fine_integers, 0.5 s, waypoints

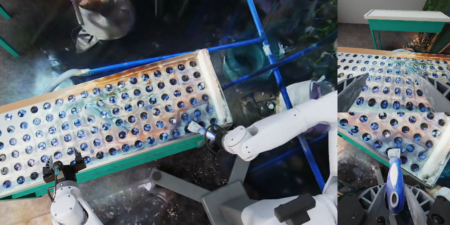R 352 52 143, 29 12 -95, 42 -91 1, 30. L 501 589 265, 82 -1 -57, -1 -100 0, 83. Camera 251 293 1465, 20 -8 -98, -39 -92 0
35227,5186,14319,-29742,-6542,-4852,2962,50131,58888,26494,27772,-202,14565,8260

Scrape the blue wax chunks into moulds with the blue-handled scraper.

37311,3697,14361,-29752,-6599,-4883,0,50140,58885,26498,27784,-205,14560,8260
